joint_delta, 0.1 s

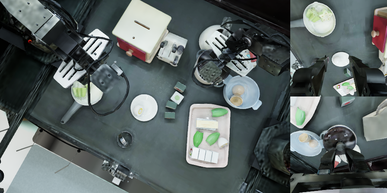R joints -26 12 15 1 61 -95, 168 -116 96, 0 1 -100, 35 94 1, 22. L joints -13 -19 29 0 70 -1, -58 196 198, -4 -17 -98, 98 -22 0, 40. Camera -114 17 717, 10 5 -99, 46 -89 0

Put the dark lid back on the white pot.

R493506502500497496478 L500500500500500500499
